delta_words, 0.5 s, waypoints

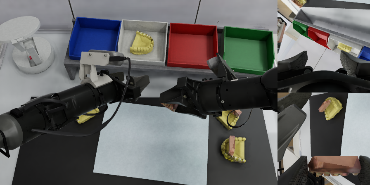R 66 564 285, -79 59 18, 59 80 -1, 51. L -24 572 351, 66 45 60, -74 51 44, 74. Camera 770, -1 88 48, 100 1 0

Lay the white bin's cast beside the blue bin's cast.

R right 8 up 19 away 3 tipaway 39 ccw 33 tipright 15 close 11 L right 13 down 18 away 74 tipaway 2 ccw 10 tipleft 19 open 1
